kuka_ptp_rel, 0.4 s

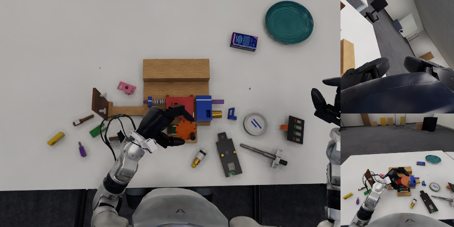R joints -11 -98 22 6 59 -28 -21, 317 -274 362, 58 82 -4, 46 -28 84, 21, tips -19 65 119, -19 102 118, -53 46 56. L joints -1 16 -22 -33 9 27 -17, 252 -17 170, -19 -92 -35, 83 -34 44, 54, tips 12 52 125, 16 122 124, 51 52 62. Camera 147 23 832, 22 1 -98, 3 -100 0

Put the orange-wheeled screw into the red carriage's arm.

R: GRIP(27.7)
L: PTP_REL {A1 -2.56, A2 -0.72, A3 -2.49, A4 -2.78, A5 -6.26, A6 18.16, A7 7.03}
L: GRIP(39.1)
